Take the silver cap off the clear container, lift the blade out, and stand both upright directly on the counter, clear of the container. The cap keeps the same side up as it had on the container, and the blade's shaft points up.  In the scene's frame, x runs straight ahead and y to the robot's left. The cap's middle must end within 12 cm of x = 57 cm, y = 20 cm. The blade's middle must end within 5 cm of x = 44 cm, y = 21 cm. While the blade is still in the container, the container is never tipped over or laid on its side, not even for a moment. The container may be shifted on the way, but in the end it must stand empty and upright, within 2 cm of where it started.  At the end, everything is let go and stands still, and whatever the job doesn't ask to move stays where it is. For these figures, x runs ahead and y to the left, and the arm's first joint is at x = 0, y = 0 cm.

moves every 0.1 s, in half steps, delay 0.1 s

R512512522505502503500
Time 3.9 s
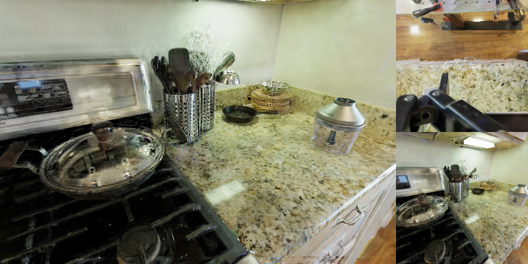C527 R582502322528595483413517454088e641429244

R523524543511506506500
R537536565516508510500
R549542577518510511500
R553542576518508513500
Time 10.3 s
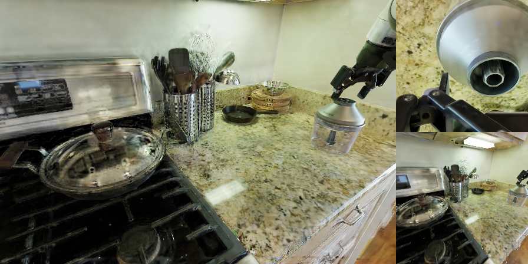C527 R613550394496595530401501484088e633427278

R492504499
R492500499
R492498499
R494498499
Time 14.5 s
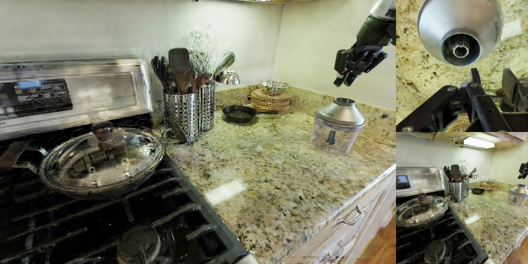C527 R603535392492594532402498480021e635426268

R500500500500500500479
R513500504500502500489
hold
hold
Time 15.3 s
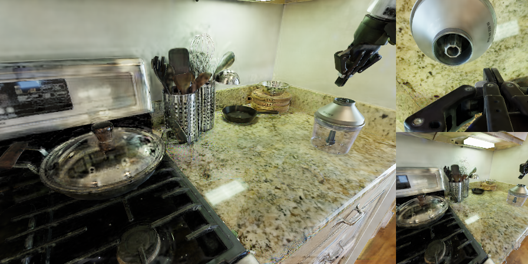C527 R603536391492595531402498480012e635426269

R550550520474504490540
R541544528476504492540
R533546531481504493540
R527544530483504495540
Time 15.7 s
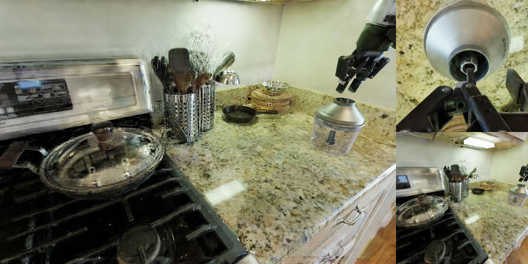C527 R609542391495598521402499482048e634426273

R524542524485502494540
R522538523487502494532
R518528521491502495523
R513524520493502497514
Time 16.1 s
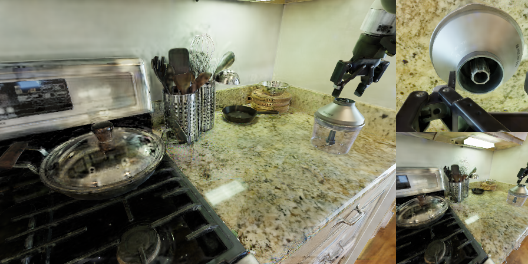C527 R611547392497599516402500483083e633427278

R511522516495502497505
R509524517
R509524517
R509524519
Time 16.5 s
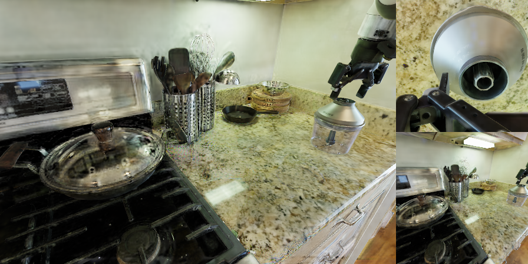C527 R611549392498599515401500483088e632427281

R507520519
R507514519
R507510519
R507508519
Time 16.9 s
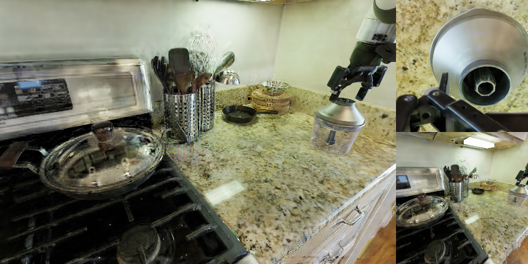C527 R612551392498599514401500483088e631428282

R507508519
R507508519
R505508517
R502506514
R499504508
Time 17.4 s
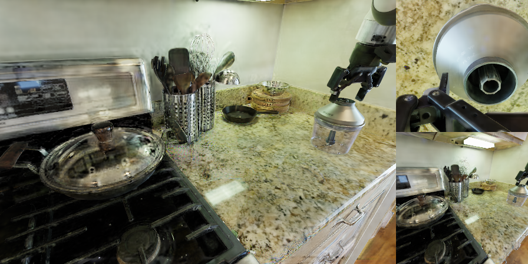C527 R613552394498599514401501484088e631428283

R497500505
hold
R498496498
R499498496
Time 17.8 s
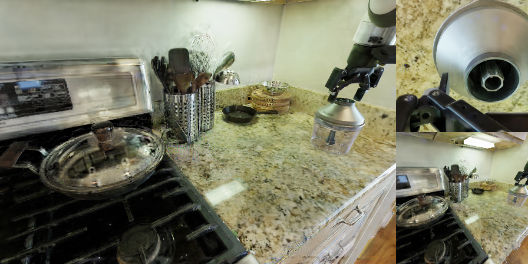C527 R612552395499599514401501483088e631428285

R501498496
R501498496
R501498496
R501498496
R499498496
R499498496
R499498496498500500460
R499498496498500500460
R499498496498500500460
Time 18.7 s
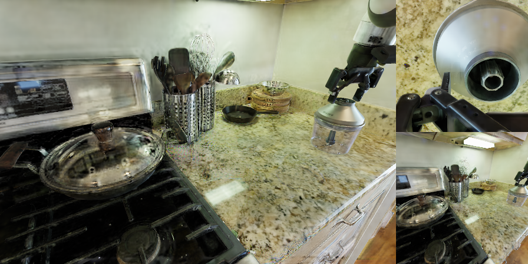C527 R612552395498599514401501484075e631428285

R501498496498500500460
R501498496498500500460
R501502494498500500460
R501508496498500500460
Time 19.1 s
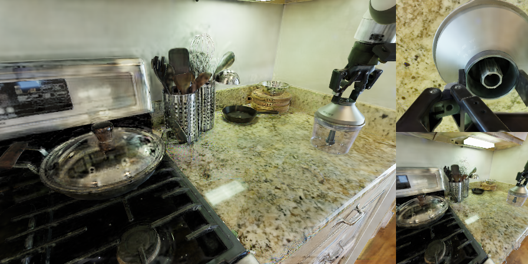C527 R612551394498599514401500484056e631428284

R500506498500500500460
R500506498500500500460
R500506498
R502506498
R500506498
R500506498
R500506498
R500506498
R500506498
R500506498
R500506498
R500506498
R500506498
R502506498
R500506498
R500506498
R500506498
R502506498
R500506498
R500502498
R500496498
R502490498
R502484498
R500478498
R500472498
R502472498
R502472498
R500472498
R500472500
R500472500
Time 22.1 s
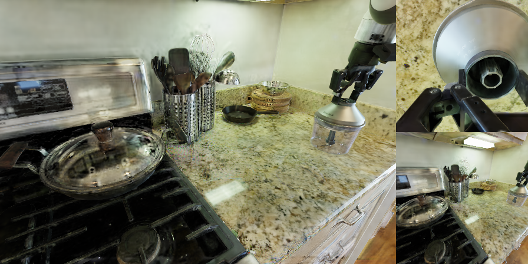C527 R612551394498599513401500484056e631428283

R500474502
R501476504
R499482506
R501490508
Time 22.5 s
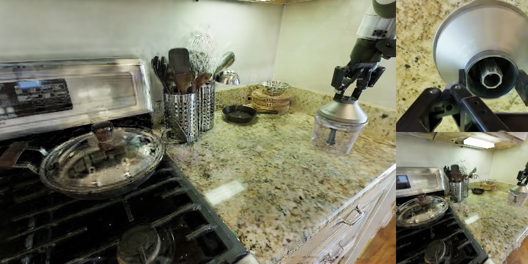C527 R612548393497599514401500484056e632428282

R501498508
R501502506
R501504506
R501504506
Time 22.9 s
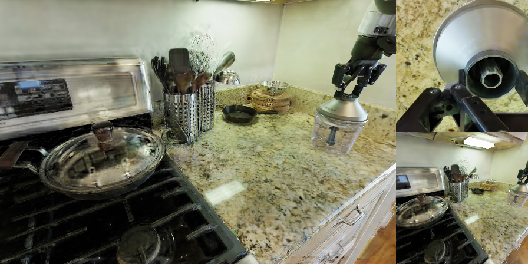C527 R612547394497599514401500484056e632427281

R501504506
R501504504
R501504504
R501504504
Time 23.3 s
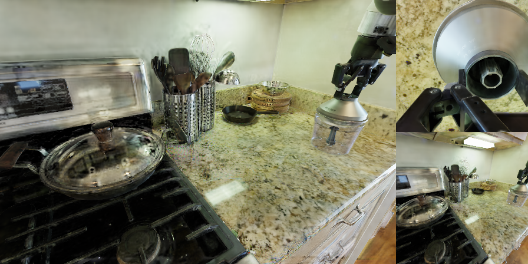C527 R612547394498599514401500483056e632427281

R500504502
hold
hold
hold
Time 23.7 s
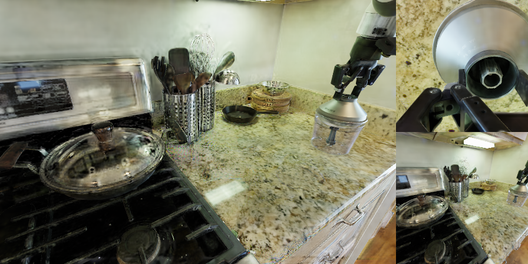C527 R612548394498599514401500483056e632428282

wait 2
R500488500
R500476500
R500458500
R501444496
R494426491
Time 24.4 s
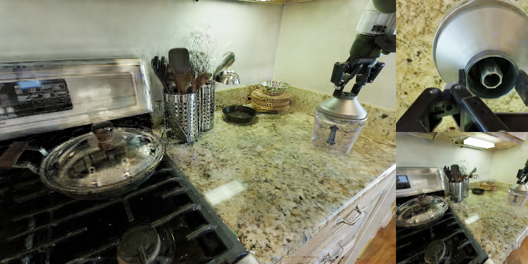C527 R612545395498599514401501484056e632427281

R486416486
R458428478
R431444473
R428466471
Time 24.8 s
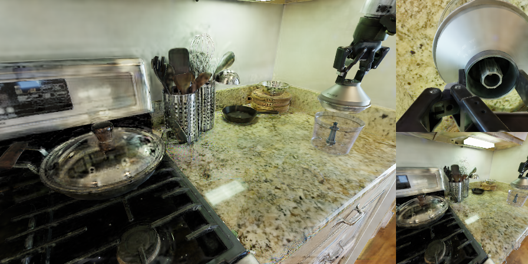C527 R609534395498599515401500484056e633427277

R418484471498492500490
R416494471498486500490
R412498472500484500490
R406500471500482500490
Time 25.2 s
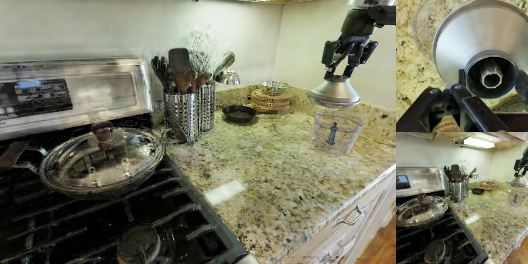C527 R597533391498599514402501479056e632426275

R402500471500482500490
R400502472498480500490
R426502482498486500490
R424504484498486500490
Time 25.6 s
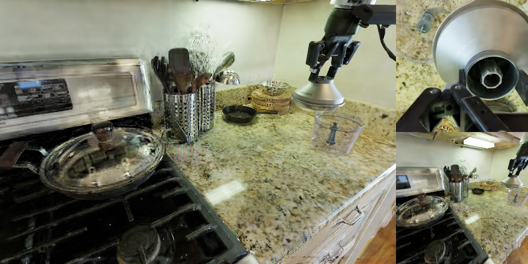C527 R583532387497599514405501470056e630427275

R420506485498484502490
R408508481498482502490
R424506484498486502490
R420508483498486502490
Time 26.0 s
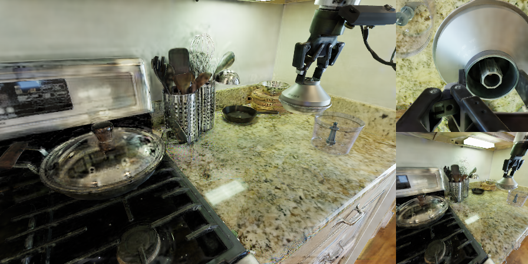C527 R572533385496599514407502462056e628427276

R414508484498484502490
R404508481498482502490
R420508485498486502490
R419510485498486502490
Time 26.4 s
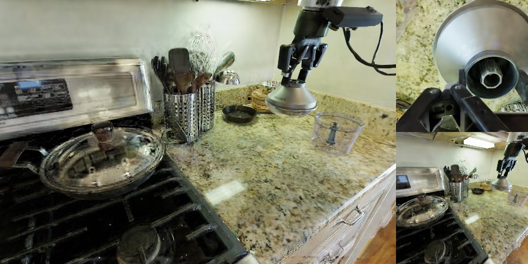C527 R561534382495599514411502455056e625427279

R416510483498484502490
R404512481498482502490
R420510485498486502490
R419510485498484502490
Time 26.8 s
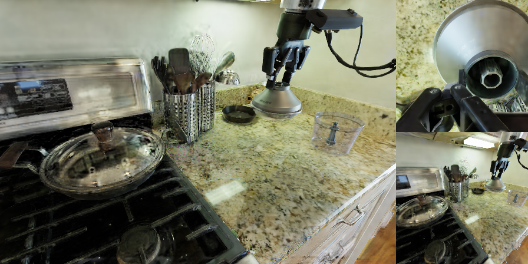C527 R550535379494599513414501448056e622428282

R417512485498484502490
R406512483500482502490
R423510488500484502490
R423524488500484502490
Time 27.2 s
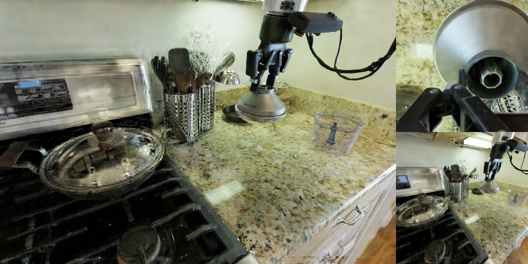C527 R539537376492599512418501442056e618430285

R423536490500482502490
R415546488500480502490
R430538491500482502490
R441552496500482502490
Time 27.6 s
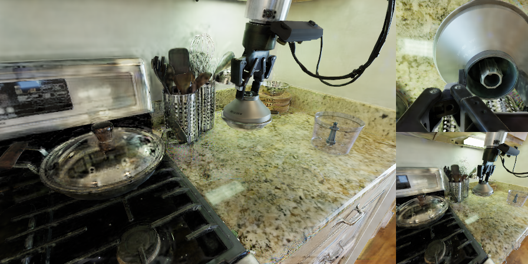C527 R529542374492599511423500437056e614432289

R451566498500480502490
R453580499502478502490
R461592498502480502490
R469590499500484502490
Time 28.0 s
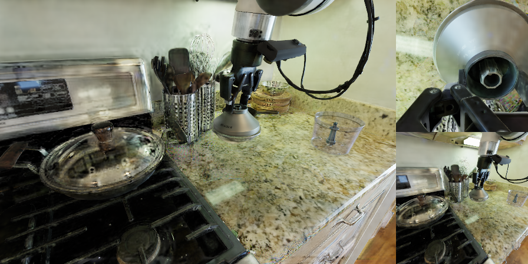C527 R524552373492599510427501432056e609435294

R478580502501486504490
R484552503501488504490
R488540502503490504490
R490532502502492502490
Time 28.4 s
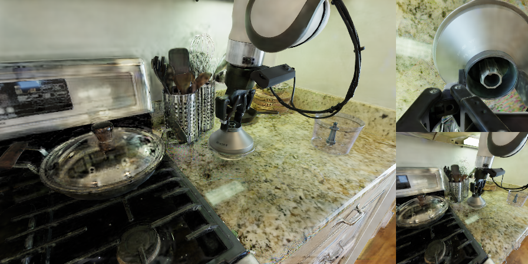C527 R522563373491599509429500430056e605439299

R492528501502492502490
R492528501503494504490
R492526501503494504490
R494524501503494504490
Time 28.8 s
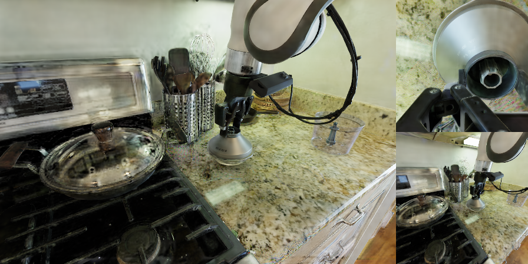C527 R522567373491599509430500429056e603441301

R496522501
R496520501
R498520502
R498514502
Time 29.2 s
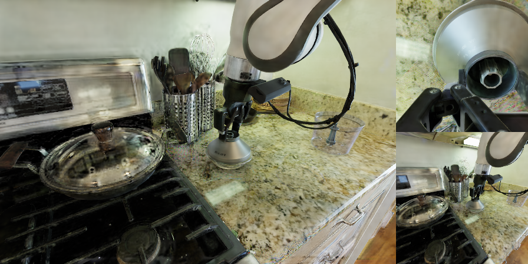C527 R522570373491599509430500429056e603442302

R498508500
R498504500
hold
hold
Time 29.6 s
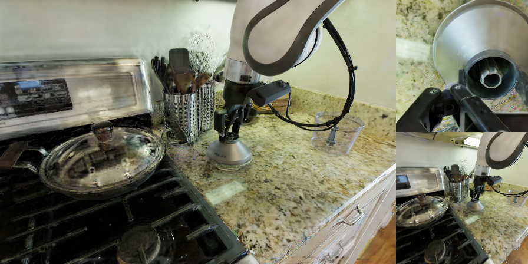C527 R522571373491599509430500429056e602442303

R498502500502496502519
R500502498502496502519
R502502498502496500519
R503502495500498500512
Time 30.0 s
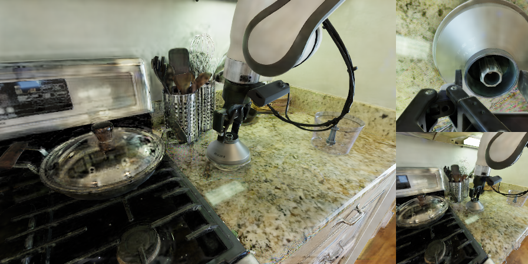C527 R521570374489599510431500428071e602442303

R505504493
R505502495
R503500495
hold
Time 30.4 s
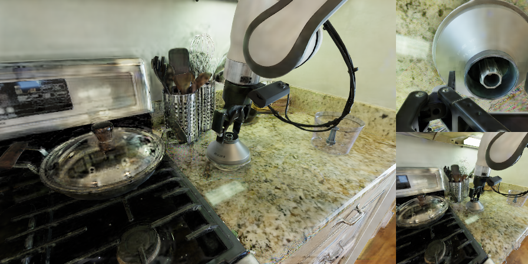C527 R521571373490599510431500428075e602442302

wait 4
R500468498
R500440498
R527408502500504500500
R553388502500510500500
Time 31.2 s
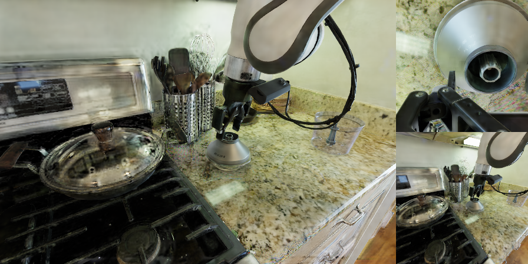C527 R521566374489599511431500428075e604440300

R580408505500514500500
R602436506502518500500
R612466504502518500500
R591488499500514500500
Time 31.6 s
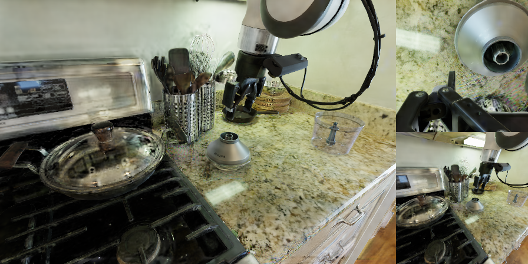C527 R532553377489598514425501433075e611434293

R585498500500516502500
R584502505502516502500
R593504509503520504500
R578502508503516504500
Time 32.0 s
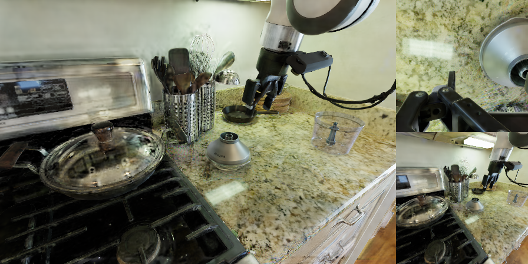C527 R545553378490598516421502439075e616431289

R581500509503518504500
R582500509505518503500
R591500512505520503500
R576500508505518503500
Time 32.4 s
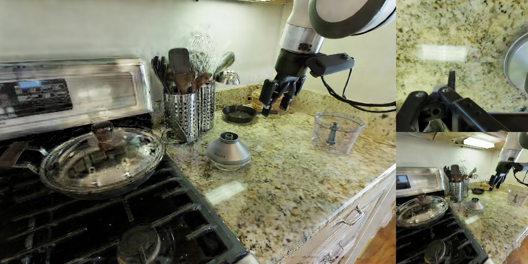C527 R558554380490598519415502447075e621429285

R578500508505518503500
R582500509505518503500
R591502512505522503500
R577500510502518502500
